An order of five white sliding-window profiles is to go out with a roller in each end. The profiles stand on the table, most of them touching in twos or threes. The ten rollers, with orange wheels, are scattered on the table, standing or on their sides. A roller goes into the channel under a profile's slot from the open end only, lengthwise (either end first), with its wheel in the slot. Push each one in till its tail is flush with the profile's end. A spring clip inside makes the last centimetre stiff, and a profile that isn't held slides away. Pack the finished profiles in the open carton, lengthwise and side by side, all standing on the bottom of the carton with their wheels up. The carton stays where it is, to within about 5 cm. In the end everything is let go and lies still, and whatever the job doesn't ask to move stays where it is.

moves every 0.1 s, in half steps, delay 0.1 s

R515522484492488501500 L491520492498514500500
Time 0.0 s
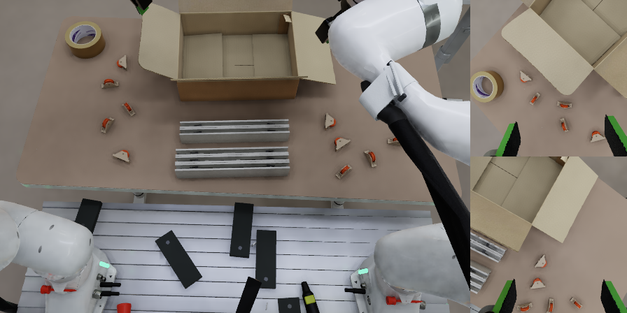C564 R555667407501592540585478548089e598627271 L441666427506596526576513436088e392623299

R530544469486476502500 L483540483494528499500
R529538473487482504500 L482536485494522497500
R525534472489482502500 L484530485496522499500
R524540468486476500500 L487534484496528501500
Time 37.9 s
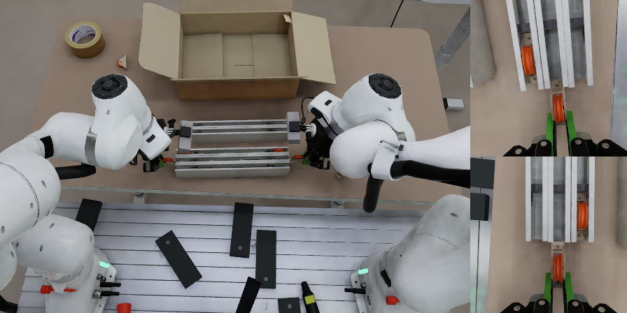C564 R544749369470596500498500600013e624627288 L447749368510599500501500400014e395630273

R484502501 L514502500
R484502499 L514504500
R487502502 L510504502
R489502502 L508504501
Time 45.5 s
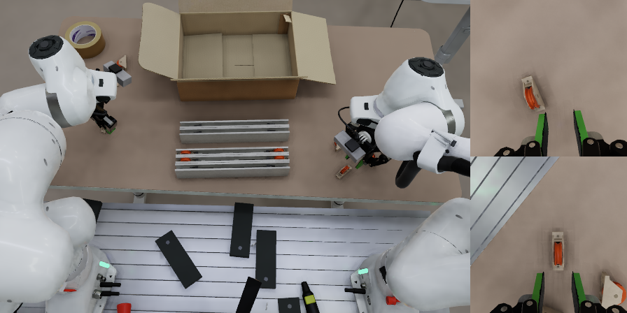C564 R576748367484598487439500579032e634634276 L409745394505600505579500438031e416629283

L480502511498486502500
L486502510498490502500
L491500505500494502500
L493506505500488502500
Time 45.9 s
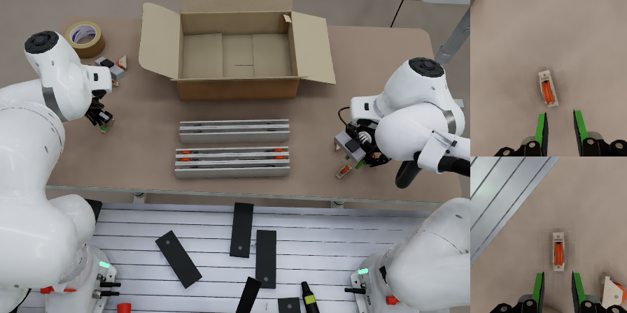C564 R576748367484598487438500579032e634634276 L405745396503600504584499445031e417628287

L493510503497482504500
L491514505497480504500
L493512505497482504500
Re510506502 L495506503500492502500
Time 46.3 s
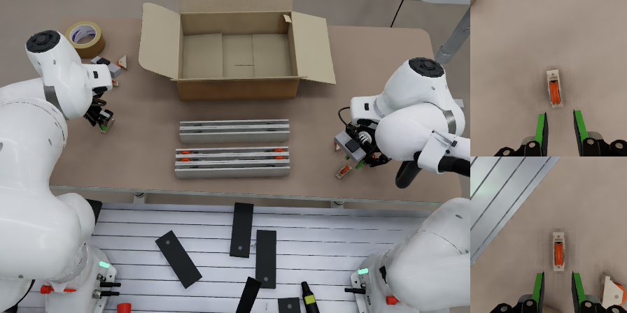C564 R576748367484598487438500579032e635634276 L404747397502600503590499456031e417628289

Re510506502
hold
hold
hold
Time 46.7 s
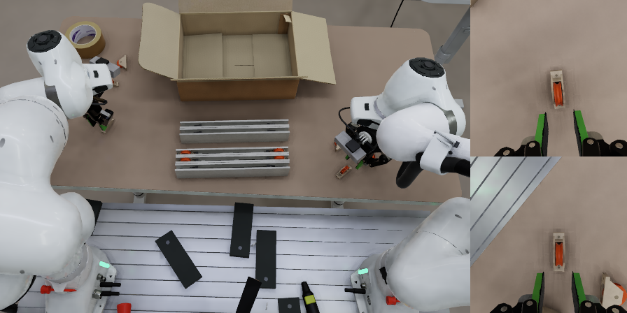C564 R576748367484598487438500579032e636635276 L404747397502600503591500458031e418628290

hold
R496524499 L502526502
R489550496500500498500 L503550505
R489552496 L503552505
R494534499 L499532506
R501508504502500502468 L500508502500498500468
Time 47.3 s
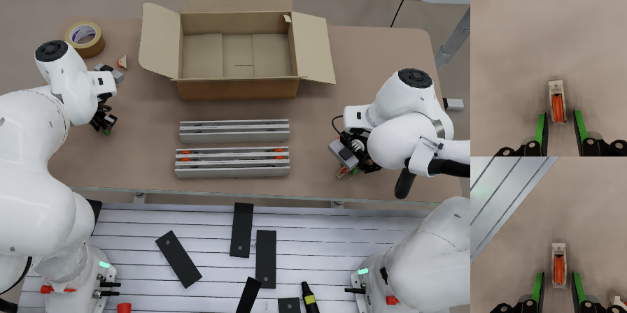C564 R575756366485598487438501579032e632632282 L404755398501600503591500458031e415626297

R502504502502498500468 L502504500500498500468
R498502500502500500471 L502502502500498500472
R498502500500500500481 L502502502500500500482
R500502500500500500487 L502504500500500500486
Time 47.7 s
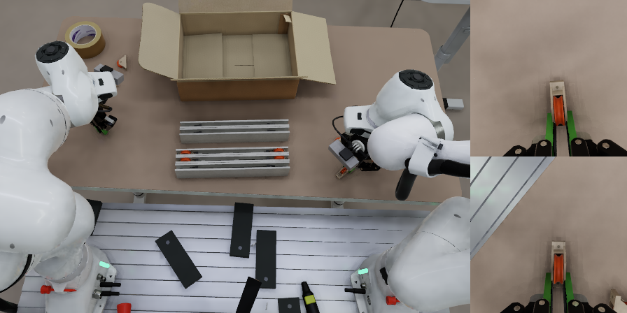C564 R575756366485598488438500578013e632632282 L404756398501600503591500459014e415626298

R500502500500500500487 L500504500500500500486
R494484499500514500487 L505486497500516500486
R488468500500530500490 L507470493500532500490
R464462496500536502490 L524466476498538500490
R447474491500536502490e506506487 L539476462498538500490
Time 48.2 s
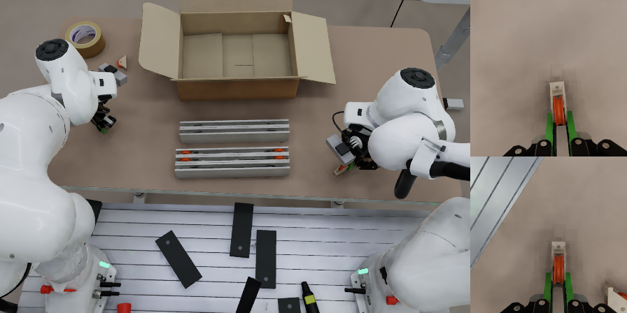C564 R573752366483598490450500587013e633633280 L405752397501600503584501445014e416627293

R431488490500532500490 L549492452500534500490
R424492491502530500490 L549494450500532498490
R444494494500522500490 L537496460500524498490
R450498496500522500490 L539496462500522498490
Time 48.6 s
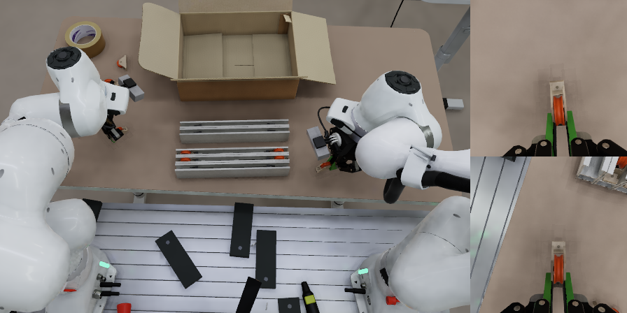C564 R560749365481598494471500596013e632632280 L415750388501600502567501426014e415630281

R446496497500528502490 L544498457498528500490
R450496497500520500490 L541498460498522500490
R462502498500520500490 L541496462500522498490
R469504503500528500490 L542498456500528498490
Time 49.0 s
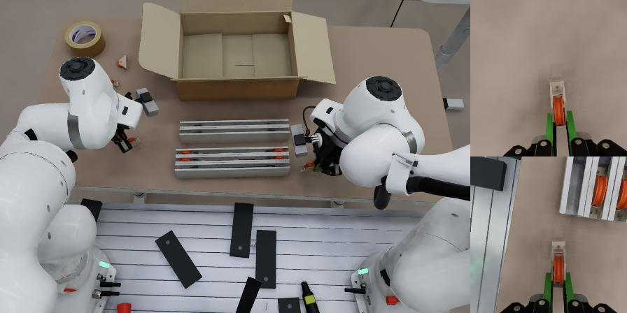C564 R551749364481598497487500599013e629630283 L423749380502600502553500415014e411633272

R474504500502522500490 L541498460500524498490
R488504498500508500490 L539496460500524500490
L539498460498526500490
L541496462500522500490e481518466
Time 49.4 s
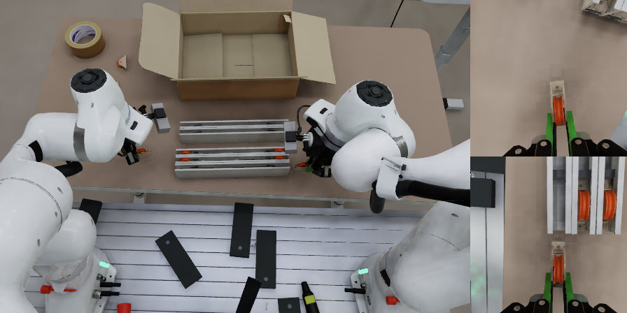C564 R547749364481598500498500600013e625629284 L430749373503600502538500407014e407635265

L534496469502520500490e485518469
L524502476500520500490
L526502478498516500490
L521500481498512500490
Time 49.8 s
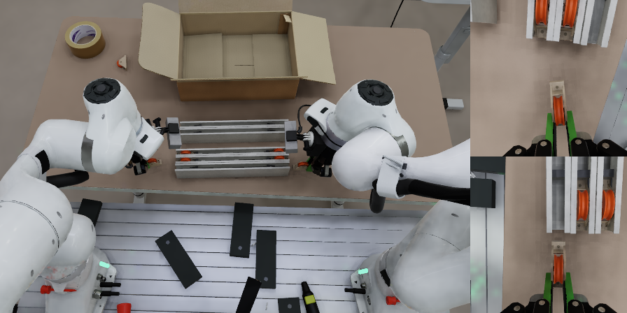C564 R547749364480598500498500600013e626629284 L438748366503600501521501402014e402638260

L516500487498510500490
L516500491500512500490
L515502494500514500490
L517504497500516500490
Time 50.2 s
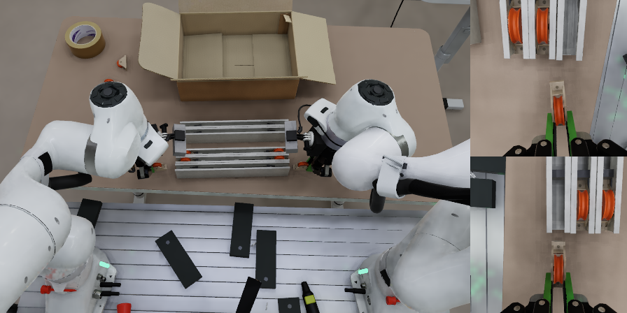C564 R547749364480598500498500600013e626629284 L441748364502600501512500401014e400638259

L516504499498516500490e509494510
L517504497498514500490e509496508
L511502498500508500490
L504502499
